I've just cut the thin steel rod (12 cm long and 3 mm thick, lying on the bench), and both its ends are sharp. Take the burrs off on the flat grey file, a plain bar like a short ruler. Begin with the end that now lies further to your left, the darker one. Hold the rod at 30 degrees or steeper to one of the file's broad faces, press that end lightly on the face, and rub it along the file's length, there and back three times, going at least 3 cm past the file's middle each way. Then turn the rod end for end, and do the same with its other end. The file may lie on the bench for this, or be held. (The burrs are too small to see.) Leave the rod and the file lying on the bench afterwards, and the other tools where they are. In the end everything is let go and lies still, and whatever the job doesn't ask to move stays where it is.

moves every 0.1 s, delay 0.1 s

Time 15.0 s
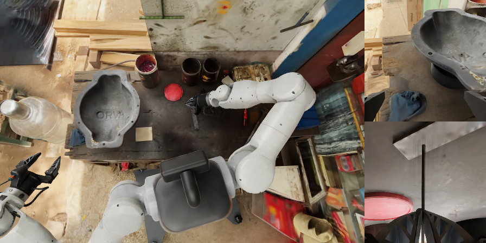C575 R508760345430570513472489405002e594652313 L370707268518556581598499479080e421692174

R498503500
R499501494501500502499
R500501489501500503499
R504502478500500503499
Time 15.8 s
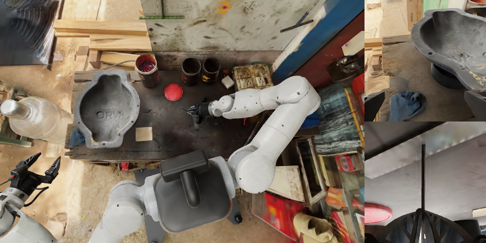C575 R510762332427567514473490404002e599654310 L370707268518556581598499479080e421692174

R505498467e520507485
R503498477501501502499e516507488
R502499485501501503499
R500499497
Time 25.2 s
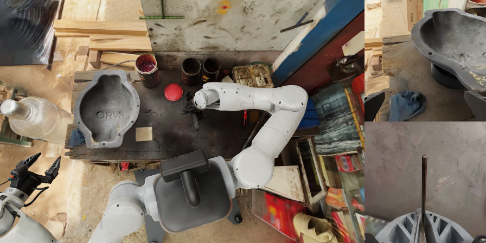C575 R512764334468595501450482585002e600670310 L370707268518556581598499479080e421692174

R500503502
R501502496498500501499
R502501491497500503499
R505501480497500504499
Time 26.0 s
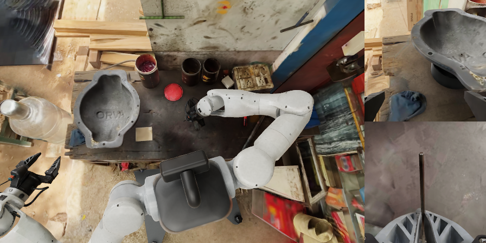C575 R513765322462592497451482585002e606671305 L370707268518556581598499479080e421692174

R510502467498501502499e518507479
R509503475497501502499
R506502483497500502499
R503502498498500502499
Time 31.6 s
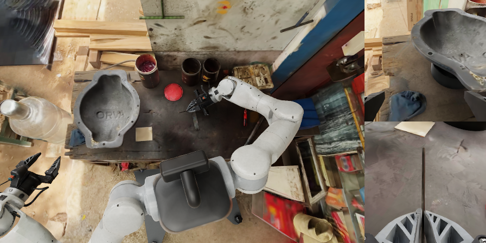C575 R511766336423558472459489590002e604687302 L370707268518556581598499479080e421692174

hold
R499497499502497497499
R497494496504494494499
R487490487508488487499
R480489480512483480499
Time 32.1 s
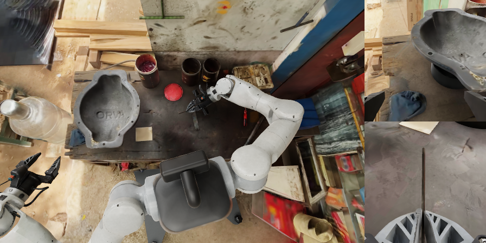C575 R510765334430565470453490587002e603686304 L370707268518556581598499479080e421692174

R471491474514480480499
R468499472515479480499
R472508474512481482499
R474512478510484485499
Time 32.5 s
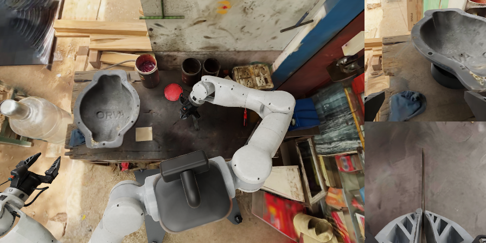C575 R502765324462588470430494571002e594684311 L370707268518556581598499479080e421692174

R483516485508488489499e466510514
R487516489506490492499e472511508
R494514493502495495499
R497511495501497497499
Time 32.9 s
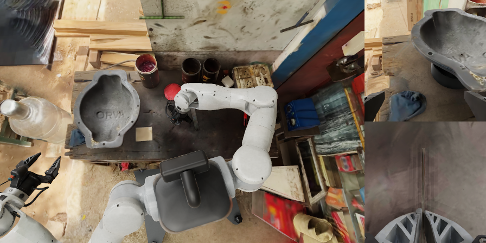C575 R496771319480595475419499559002e581686317 L370707268518556581598499479080e421692174

R500506499
R501503499
hold
hold
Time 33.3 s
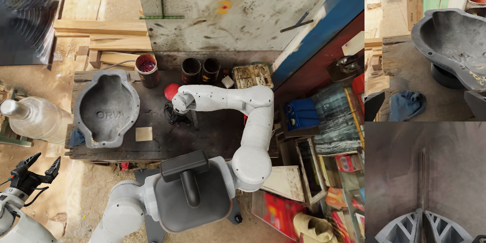C575 R495773318483595476418500557002e579687318 L370707268518556581598499479080e421692174

R501501500500500500515
R501501500500500500515
R501500501500500500511
hold
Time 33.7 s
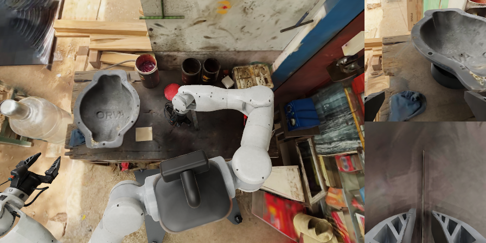C575 R495773318483595476418500557015e579687318 L370707268518556581598499479080e421692174

hold
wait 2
R500497500500500501509
R500493500500500501509
R500483500500500504514
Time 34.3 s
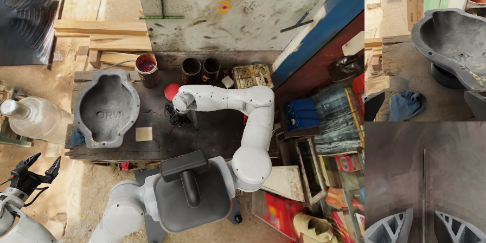C575 R495773318482595476418500557022e580686317 L370707268518556581598499479080e421692174

R500475501500500506510
R503468502500501509514
R505465502501501510510
R507470503501501509514
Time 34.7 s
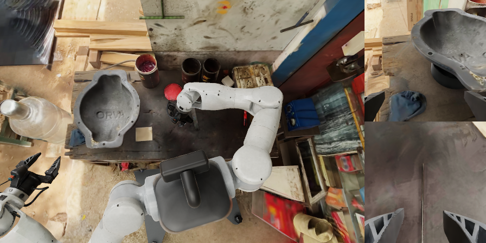C575 R496763318473593475418492557039e587684316 L370707268518556581598499479080e421692174

R507475503500500508510
R505483502500501506514e516500490
R503489502501501504510e511502493
R502497498500500501505
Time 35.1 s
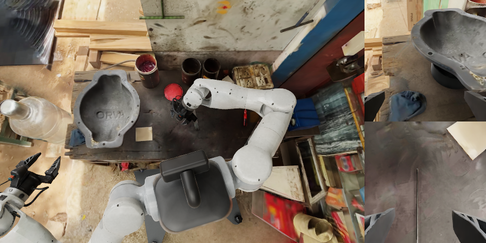C575 R497753319464590476420483557056e595681312 L370707268518556581598499479080e421692174

hold
hold
hold
hold
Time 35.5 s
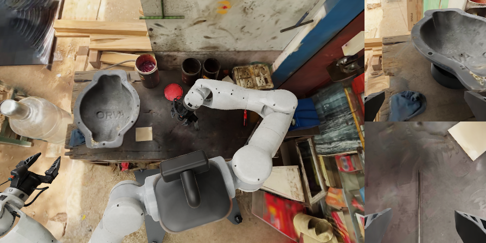C575 R498753319463590476420483557059e596681311 L370707268518556581598499479080e421692174

hold
hold
hold
hold
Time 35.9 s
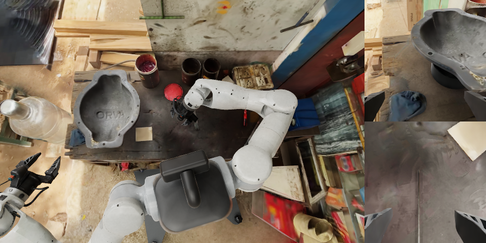C575 R498753319463590476420483557059e596681311 L370707268518556581598499479080e421692174

hold
hold
hold
hold
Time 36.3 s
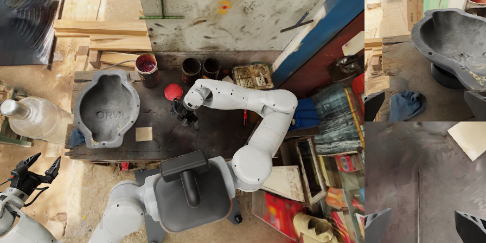C575 R498753318463590476420483557059e596681311 L370707268518556581598499479080e421692174

hold
hold
hold
hold
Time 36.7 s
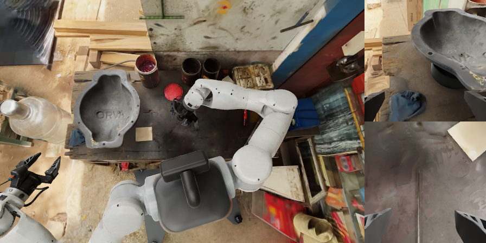C575 R498753318463590476420483557059e596681311 L370707268518556581598499479080e421692174

done
